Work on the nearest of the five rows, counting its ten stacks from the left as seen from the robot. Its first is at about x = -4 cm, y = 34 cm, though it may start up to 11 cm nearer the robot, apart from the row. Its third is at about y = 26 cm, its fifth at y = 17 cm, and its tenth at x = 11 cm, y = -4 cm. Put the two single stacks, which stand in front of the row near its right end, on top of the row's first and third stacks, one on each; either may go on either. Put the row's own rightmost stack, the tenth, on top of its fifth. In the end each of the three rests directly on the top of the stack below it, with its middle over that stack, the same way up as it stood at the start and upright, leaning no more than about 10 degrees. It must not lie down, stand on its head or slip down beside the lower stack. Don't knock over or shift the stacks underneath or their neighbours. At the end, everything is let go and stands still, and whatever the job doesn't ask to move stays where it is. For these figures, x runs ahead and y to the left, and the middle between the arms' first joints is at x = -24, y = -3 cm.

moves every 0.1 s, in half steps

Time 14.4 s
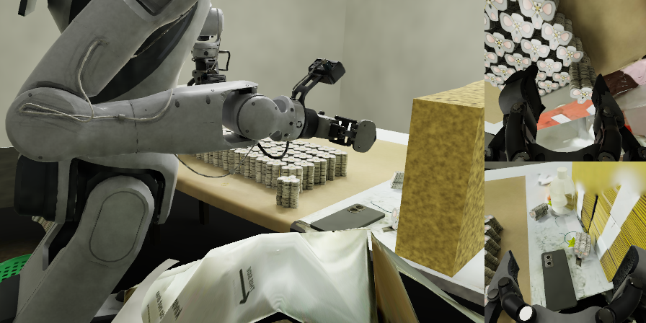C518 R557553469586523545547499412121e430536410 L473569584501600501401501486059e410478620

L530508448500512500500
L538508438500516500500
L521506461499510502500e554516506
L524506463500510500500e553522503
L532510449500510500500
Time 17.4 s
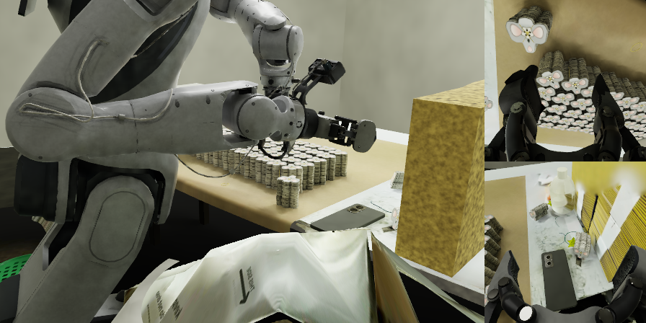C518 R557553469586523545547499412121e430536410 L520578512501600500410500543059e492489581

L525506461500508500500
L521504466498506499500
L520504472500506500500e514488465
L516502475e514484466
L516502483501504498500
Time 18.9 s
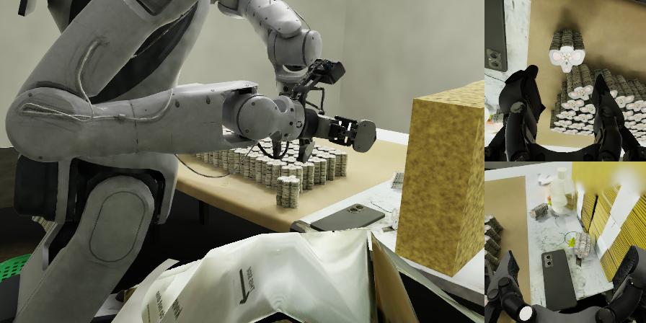C518 R557553469586523545547499412121e430536410 L527580501501600500413501550059e498485566

hold
hold
hold
L500520500500502500500
L500542500
L496552500
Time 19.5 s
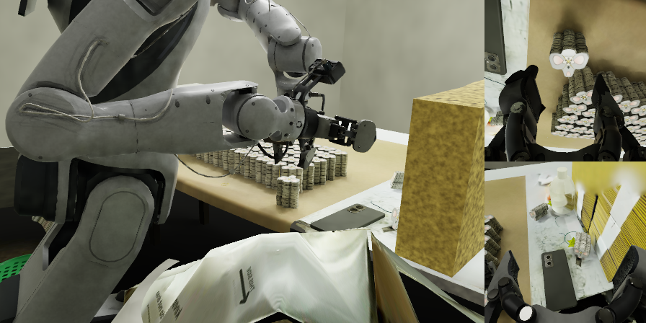C518 R557553469586523545547499412121e430536410 L528585501502600500414501551059e498488565

L496550500
L496546500
L496544500e500514484
L498540499e501510482
L501538503
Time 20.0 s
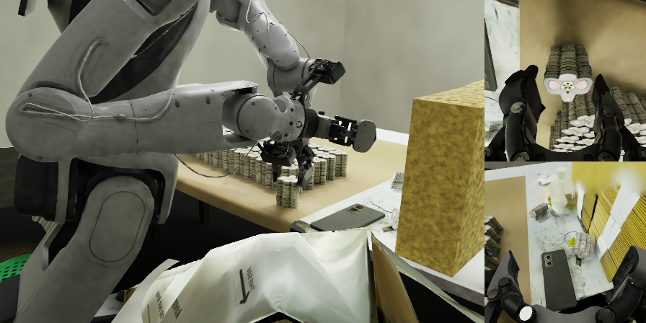C518 R557553469586523545547499412121e430536410 L527595501501600500414501551059e497493562

L499526502
L496516500
L498508499499500502461
L500504500499500502461
L500502500500500500474e503492495
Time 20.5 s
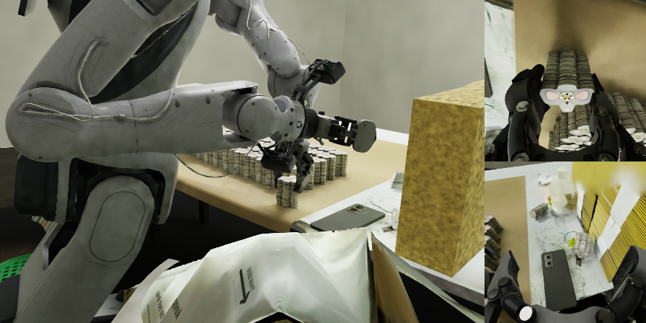C518 R557553469586523545547499412121e430536410 L527598501500600500414500550046e497495561

L500502500500500500475e502492496
L500502500500500500475
L499502502500500500475
L499476502
L499452502
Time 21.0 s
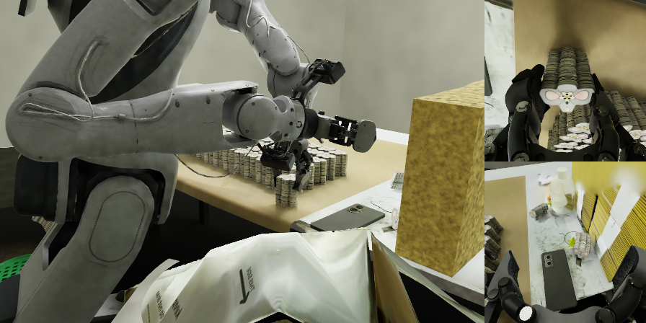C518 R557553469586523545547499412121e430536410 L527596501500600500413500550046e498491562

L503416499
L503396499
L498392512499504497490
L488396530499506497490
L476436549501510498490
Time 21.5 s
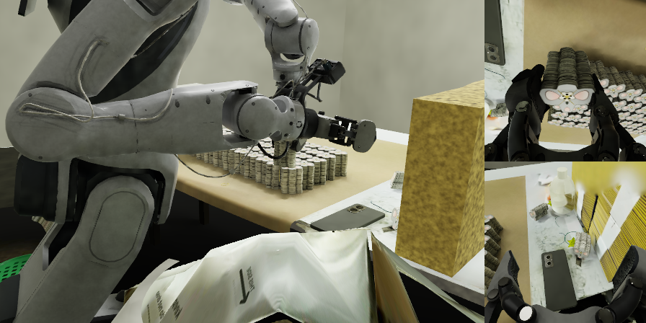C518 R557553469586523545547499412121e430536410 L525573505500600500415500552046e497476570

L470474556501512498490
L460492562500512500490
L474494540500508500490
L475496539500508500490
L468498551500512500490e476476544
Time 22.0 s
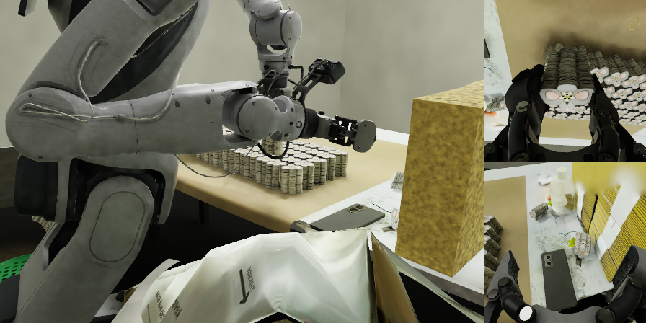C518 R557553469586523545547499412121e430536410 L517570518501600500420501560046e492472583

L460498565499512502490e467472553
L476496544500508500490
L476498541500506500490
L467498553500510500490
L460498565502510501490e459474546
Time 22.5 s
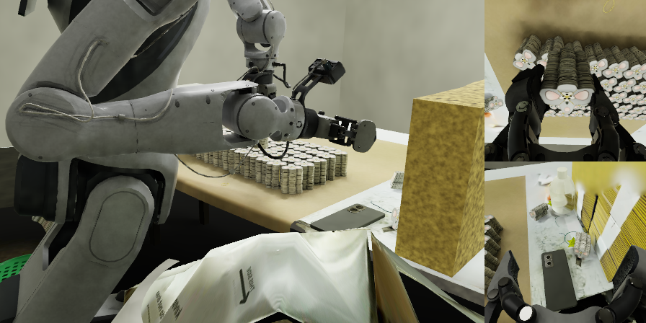C518 R557553469586523545547499412121e430536410 L509570531501600500425501566046e484469595

L474498540500506500490e478464520
L476498541500508500490
L468498555500510500490
L461498563500510500490
L475498539500506500490e473470517
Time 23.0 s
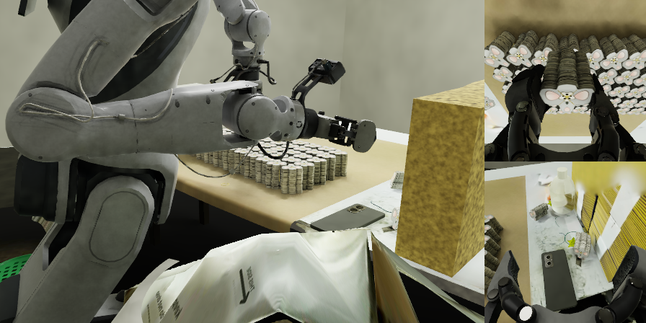C518 R557553469586523545547499412121e430536410 L502570544501600499430501572046e474465604

L473498538500506500490e473464513
L469496558503512499490
L459498564502510501490
L475498539
L473498538499506502490e465470511
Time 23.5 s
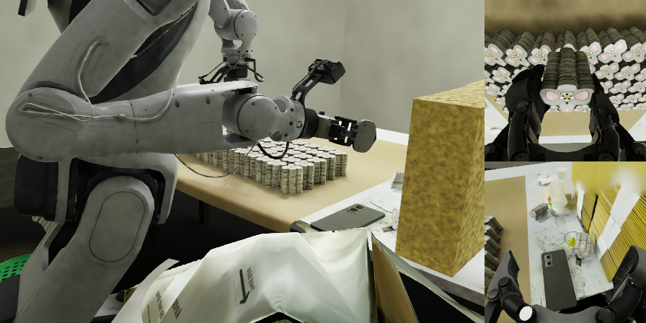C518 R557553469586523545547499412121e430536410 L495570555501600500436501577046e463460611

L467496553500512500490e452460513
L461496568503512499490
L476498541
L475498539499504502490
L468496551500510500490e457458500
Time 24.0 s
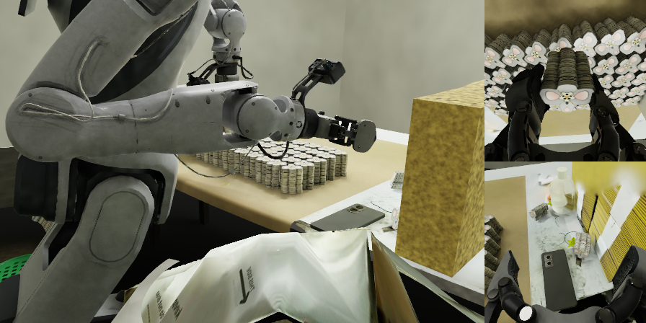C518 R557553469586523545547499412121e430536410 L488570568501600499443501582046e452454614

L466498554500508500490e461448493
L473496547502506501490
L478496536502504501490
L482498529500504500490e485470490
L485498524500504500490e494468486
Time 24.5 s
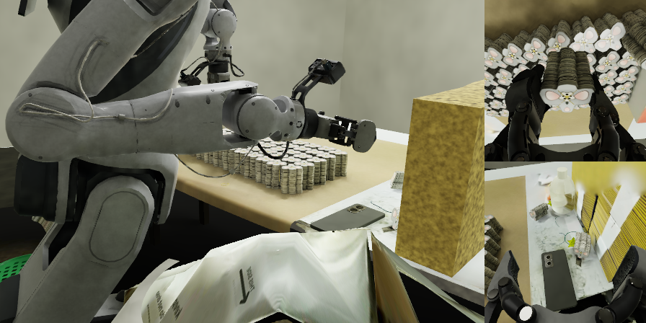C518 R557553469586523545547499412121e430536410 L482569578501600499447501585046e445446613

L487498525
L489498517500504500490
L492498511
L493498510
L494500508500502500490e502488492
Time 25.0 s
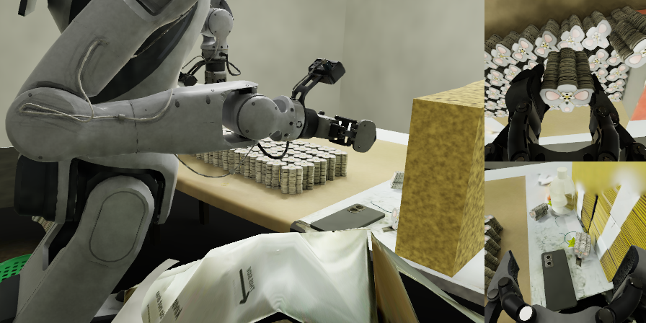C518 R557553469586523545547499412121e430536410 L480569582501600499449501586046e443443612

L494500508e502486492
L493498510
L494498506500502500490
L496500503
hold
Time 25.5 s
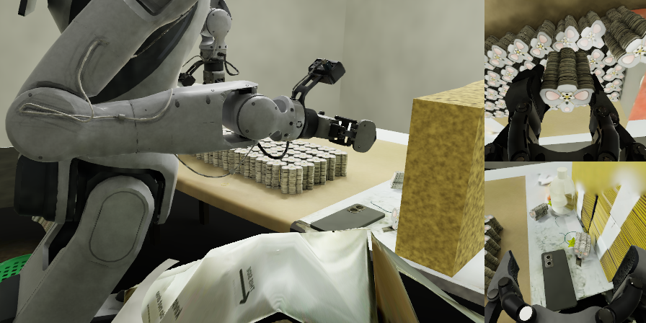C518 R557553469586523545547499412121e430536410 L478569584501600499450501587046e443442611

hold
hold
L497516496
L497534496
L496542498
L496540498
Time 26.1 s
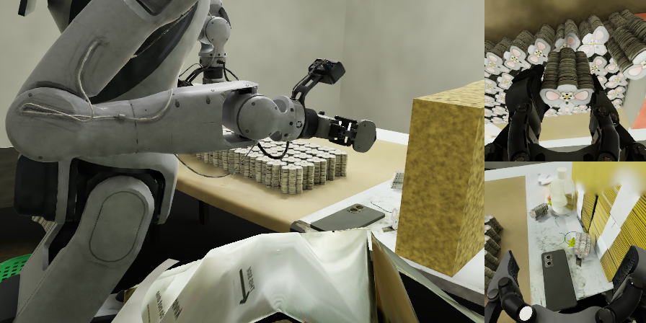C518 R557553469586523545547499412121e430536410 L478575583501600499450501587046e446446612

L496536498
L498532499
L500524500
L502516501
L503506499501502498514
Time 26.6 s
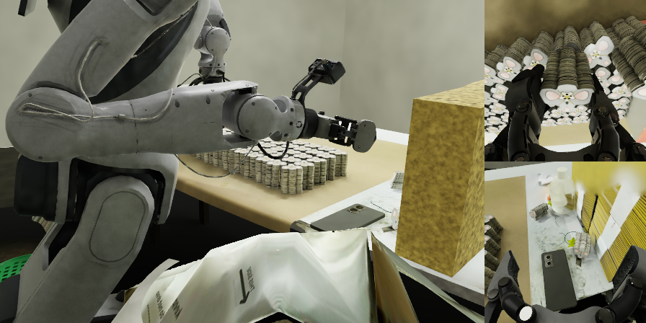C518 R557553469586523545547499412121e430536410 L478581583501600499450501587047e450451613

L503502499501502498514
L501500498500500500512
hold
hold
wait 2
L500476500
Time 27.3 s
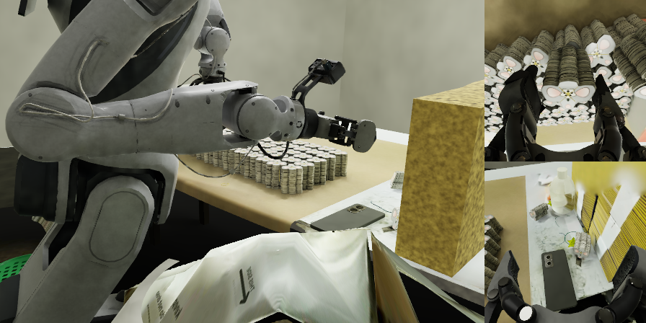C518 R557553469586523545547499412121e430536410 L478581583501600499450501587059e450450613

L500454500
L515434485501504498500
L528426474501508498500
L543458457499512497500
L552494451501514498500
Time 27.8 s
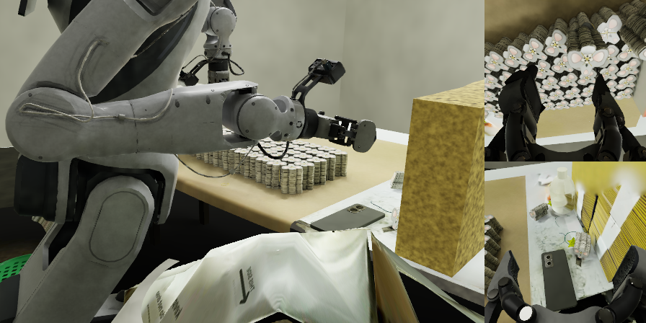C518 R557553469586523545547499412121e430536410 L483568577501600500455501590059e449442609

L547510446500514500500
L548512444500514500500
L548512444500514500500
L550512445500514500500
L549514447500514500500e568508455
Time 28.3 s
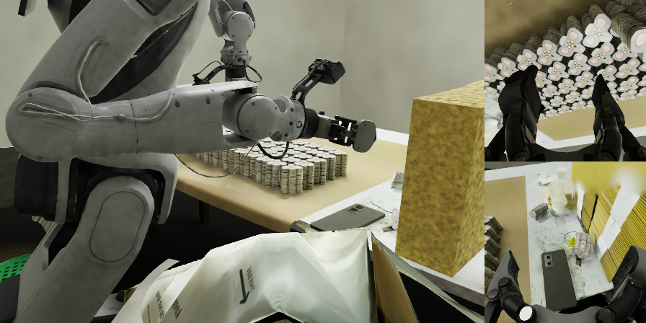C518 R557553469586523545547499412121e430536410 L496571563500600500467500594059e467446602

L547514446500514500500e563508450
L547512446501514498500
L548512444498514499495
L548512444500514500495
L550512445500514500500
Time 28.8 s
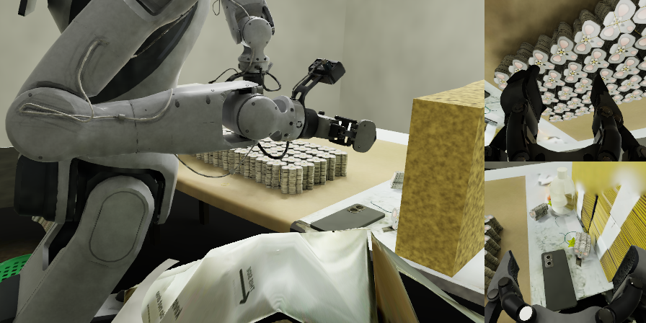C518 R557553469586523545547499412121e430536410 L508574549500600500478500598055e481450590

L548512444500514500500
L552512446499514497500
L550512445498514499500
L549512447500512500500
L548512449501512498500
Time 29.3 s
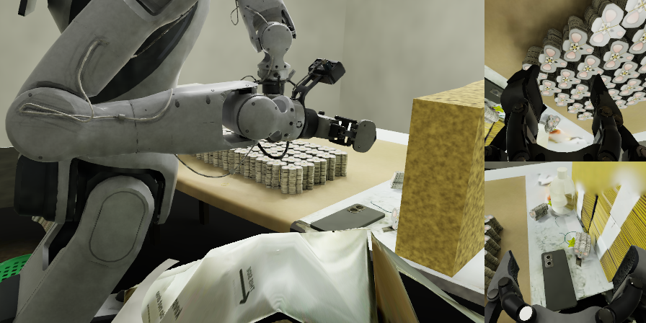C518 R557553469586523545547499412121e430536410 L520577536500600500490500599055e490454578

L541512454500512500500
L530508466500508500500
L526506473499506497500
L522506476498506499500
L520504479500506500500
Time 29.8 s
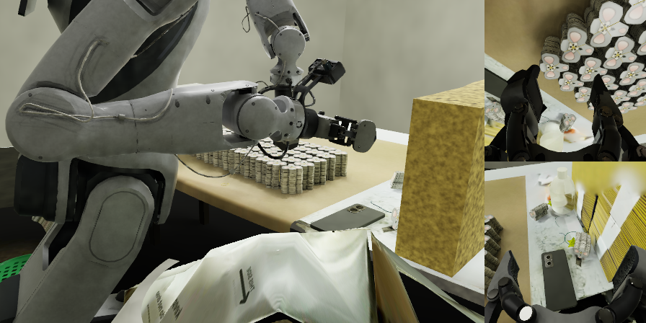C518 R557553469586523545547499412121e430536410 L527579528501600499497501600055e494458570

L518502483
L515502485500504500500
L510504490
L509502491
L508502493500502500500
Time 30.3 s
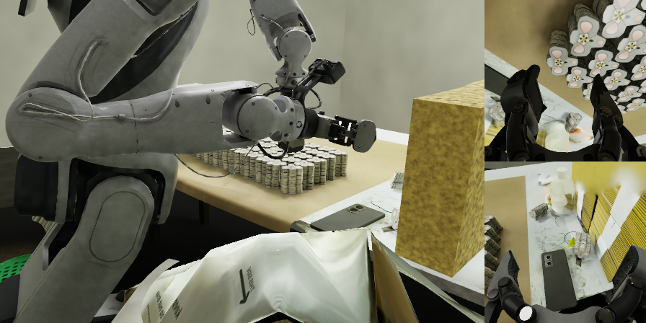C518 R557553469586523545547499412121e430536410 L530580525500600499499501600055e495459566

L508502493
L508502493500504500500
L506502494
L504500497
hold
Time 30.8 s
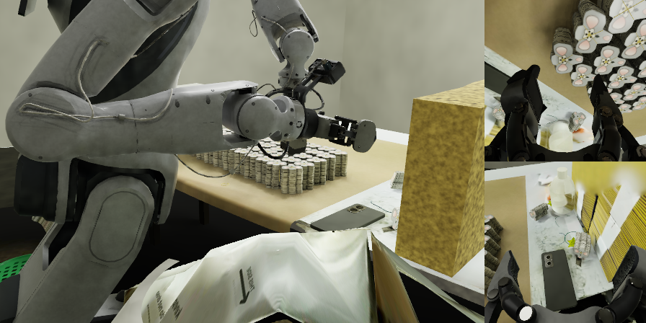C518 R557553469586523545547499412121e430536410 L531580523500600499501501600055e496461564

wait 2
L502522501
L502542501
L497550501
L498546499
L500544500
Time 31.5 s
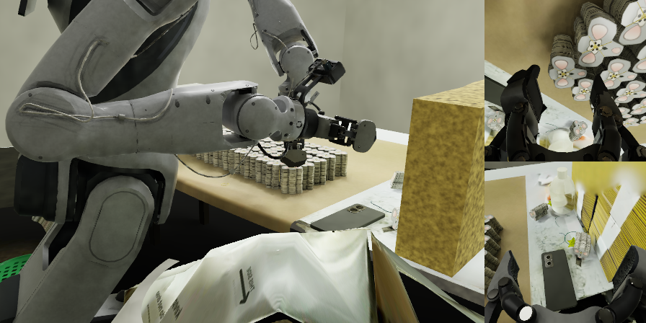C518 R557553469586523545547499412121e430536410 L531590523500600499501501600055e498467563

L499542502e504540505
L499538502e502540508
L498536499
L501526498
L500516500
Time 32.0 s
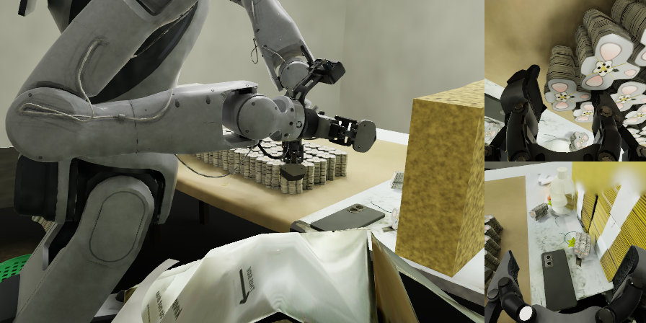C518 R557553469586523545547499412121e430536410 L531598523500600499501501600055e499475563

L502506501501500498465
L501502503501500498465
L499502502500500500477
L499502502500500500483
L499502502500500500483
L499502502500500500483
L499478502
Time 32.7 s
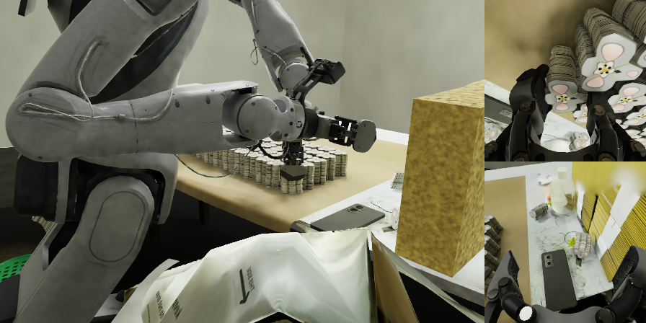C518 R557553469586523545547499412121e430536410 L531598523501600500501500600038e498474563

L499452502
L504418497
L505398496
L499394506499498497490e478426533
L491398516499494497490e469428540
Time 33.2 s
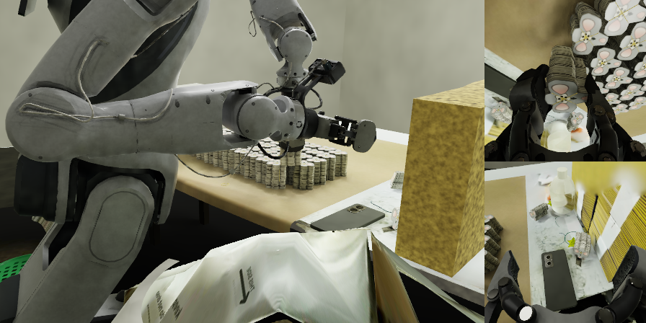C518 R557553469586523545547499412121e430536410 L530577525500600500499500600038e495460569

L481432524498480499490
L476462528498468499490
L467486537500466500490
L463492539498466499490e475480539
L459494542497464501490e473474533
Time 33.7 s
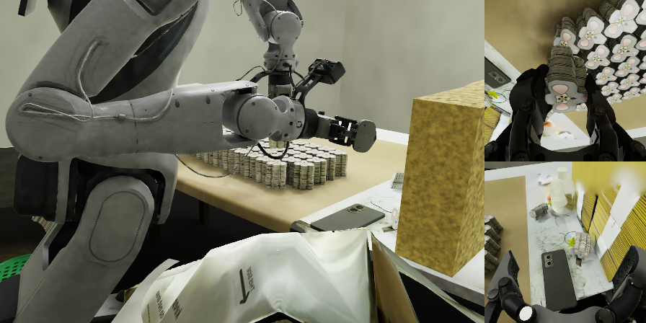C518 R557553469586523545547499412121e430536410 L521570533501600499471501596038e488454581

L461494552502464501490
L462496550502464501490
L457496545500464500490
L457496545500464500490e468468521
L458496548500464500490e468460512
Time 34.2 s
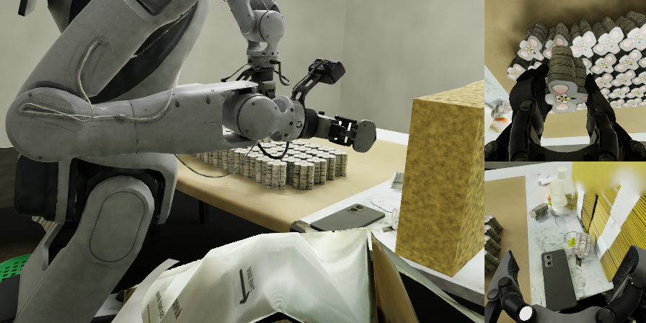C518 R557553469586523545547499412121e430536410 L511570545501600499441501580038e481450591

L463494555503464499490
L459494551500464500490
L458494548500464500490
L461496547500464500490
L478496529500478500490
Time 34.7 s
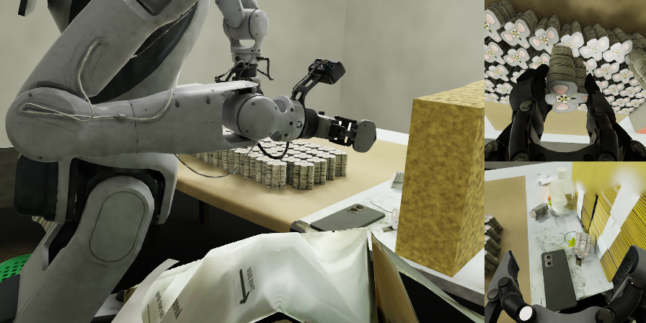C518 R557553469586523545547499412121e430536410 L501570557501600500419501558038e471446598

L481496524500482500490
L480496525501480498490e477490513
L477498526500480500490
L485498519500486500490
L489496517500488500490
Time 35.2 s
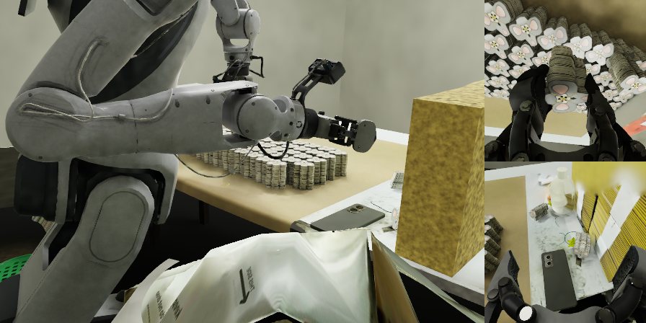C518 R557553469586523545547499412121e430536410 L496569562501600500411501545038e466445602

L491496513500488500490
L492498511501490498490
L493498510501492498490
L494496508500494500490
L495496509500494500490
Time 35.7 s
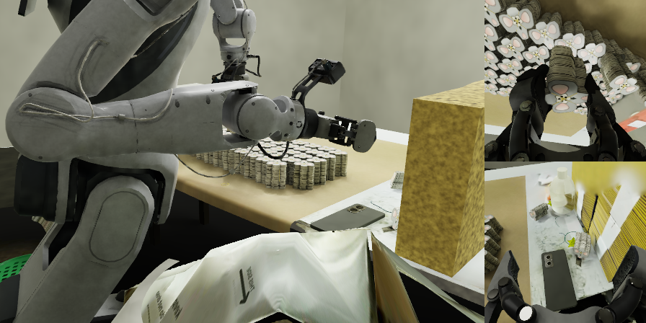C518 R557553469586523545547499412121e430536410 L494569565501600500408501538038e463445604

L495498509500494500490
L494498508500494500490
L497498505
hold
hold
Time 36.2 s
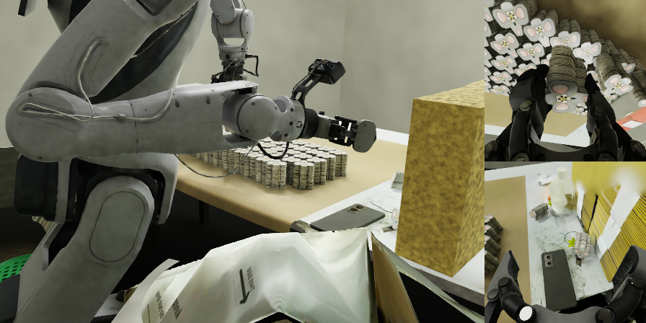C518 R557553469586523545547499412121e430536410 L493569566501600500406501535038e462445605

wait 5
L499516497
L498534495
L497542496
L496542498
L498538499
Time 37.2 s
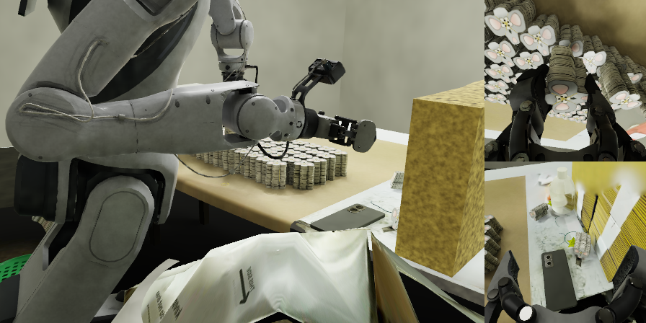C518 R557553469586523545547499412121e430536410 L493577565501600500406501535037e466450604

L498534499
L500522500e508524506
L500514500e502520508
L501508498500500500514
L502504501500500500514
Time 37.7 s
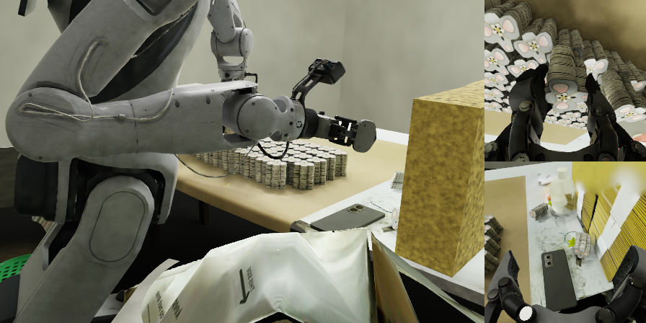C518 R557553469586523545547499412121e430536410 L492581565501600500406501535043e468454605

L502500501500500500511
hold
hold
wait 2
L501474498
L501448498
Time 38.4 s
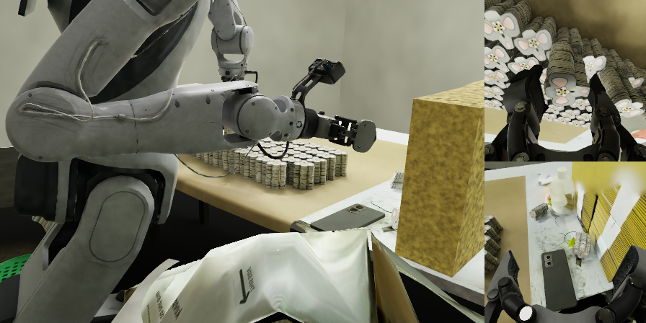C518 R557553469586523545547499412121e430536410 L492578566500600501406500535050e466452605

L504436497499488497509
L503436499499478497509
L502444501501470498517
L503452499501464498513e462484511
L503454499501462498520e464488512
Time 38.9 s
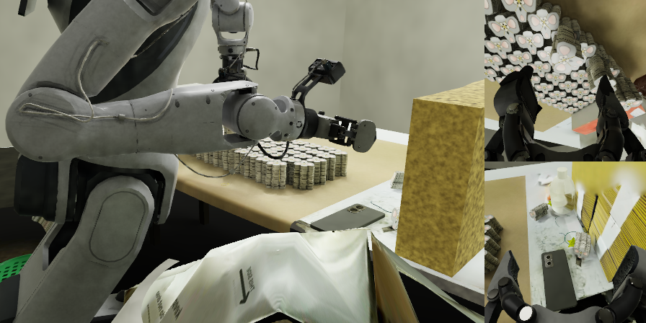C518 R557553469586523545547499412121e430536410 L492564565500600501400500509071e457444607

L502456496498462499514
L503456499500464500519
L502456501501464498513
L502464501501470498514
L500470500500476500509
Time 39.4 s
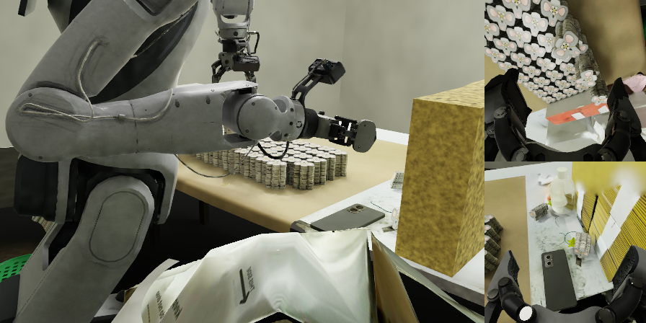C518 R557553469586523545547499412121e430536410 L493554565500600500403500478097e450439607

L500484500500488500505e486502506
L500496500e492508507
hold
hold
hold
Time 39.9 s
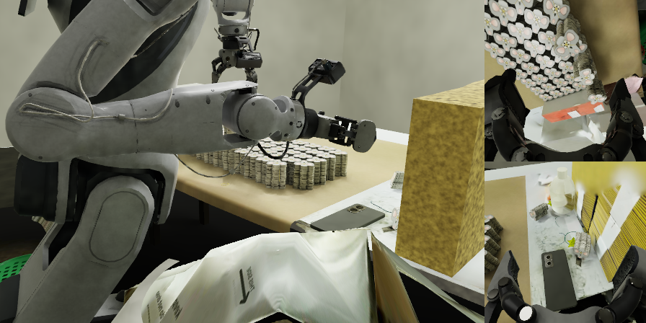C518 R557553469586523545547499412121e430536410 L493552565501600500403501475100e449440608

hold
hold
hold
hold
hold
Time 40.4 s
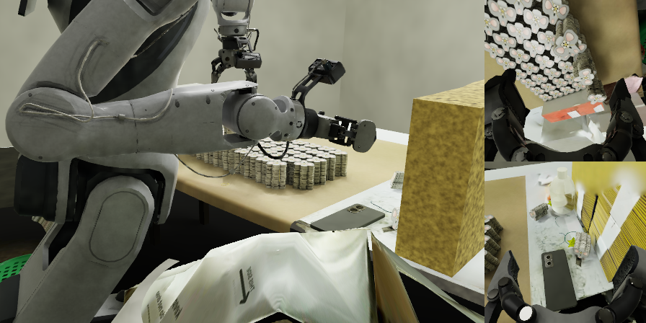C518 R557553469586523545547499412121e430536410 L493553565500600501403501475100e449440608

hold
hold
hold
hold
hold
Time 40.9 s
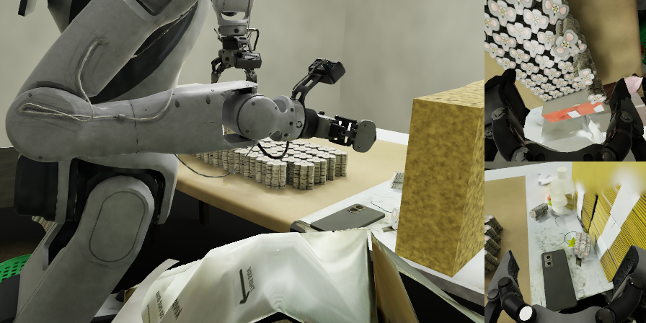C518 R557553469586523545547499412121e430536410 L493553565500600501403501475100e449440608

done
